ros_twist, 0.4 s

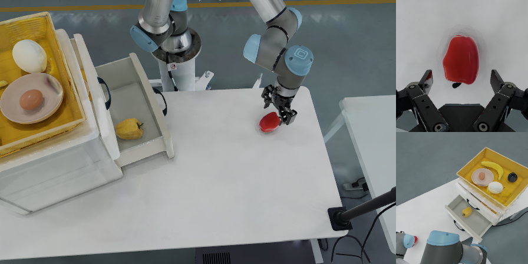R 228 525 78, 0 1 -100, -54 -84 -1, 83. Camera 841 492 973, -43 -19 -88, -42 91 1

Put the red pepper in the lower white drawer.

twist: {linear: {x: 0.000, y: 0.001, z: -0.057}, angular: {x: 0.00, y: 0.00, z: 0.00}}
gripper: {position: 0.088}
